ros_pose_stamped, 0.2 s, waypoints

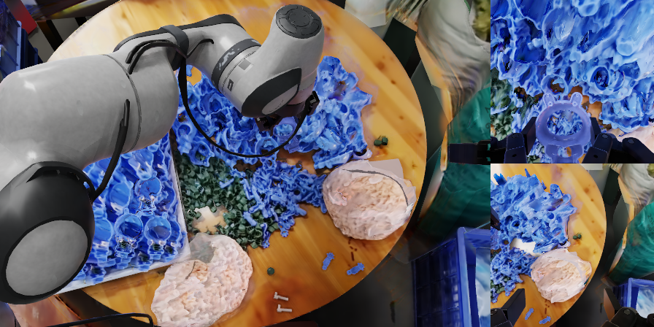R 353 -360 410, 48 2 -88, 0 -100 -2, 88. L 547 -87 188, 10 -3 -99, 30 -95 6, 61. Camera 73 18 965, 44 -2 -90, -4 -100 0
right_pose: {position: {x: 0.3532, y: -0.3597, z: 0.4095}, orientation: {x: -0.969, y: 0.001, z: -0.249, w: 0.009}}
right_gripper: {position: 0.0884}
left_pose: {position: {x: 0.5468, y: -0.0874, z: 0.1883}, orientation: {x: 0.987, y: 0.151, z: 0.047, w: 0.023}}
left_gripper: {position: 0.0610}

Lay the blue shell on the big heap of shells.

left_pose: {position: {x: 0.6392, y: -0.0936, z: 0.1880}, orientation: {x: 0.994, y: 0.100, z: 0.036, w: 0.017}}
left_gripper: {position: 0.0204}
